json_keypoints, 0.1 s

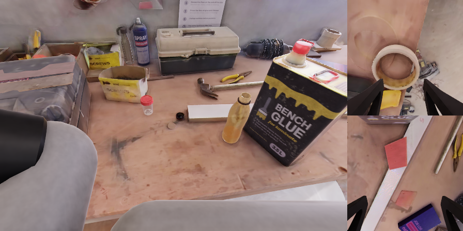R 472 -389 321, 9 20 -98, 86 49 18, 89. L 125 668 95, 3 -3 -100, -94 -34 -2, 49. Base. Camera 64 59 439, 70 0 -71, 0 -100 0
{"right": {"points": [461.2, -412.1, 437.9, 425.5, -415.1, 311.1, 518.7, -362.1, 330.4]}, "left": {"points": [121.3, 671.3, 214.6, 92.5, 656.1, 94.0, 157.5, 679.6, 95.3]}, "base": [0.0, 0.0, 0.000]}

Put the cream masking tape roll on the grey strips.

{"right": {"points": [461.2, -412.0, 437.8, 425.5, -415.1, 311.0, 518.7, -362.2, 330.2]}, "left": {"points": [114.2, 674.1, 202.3, 84.7, 659.9, 81.7, 150.3, 683.2, 83.0]}}
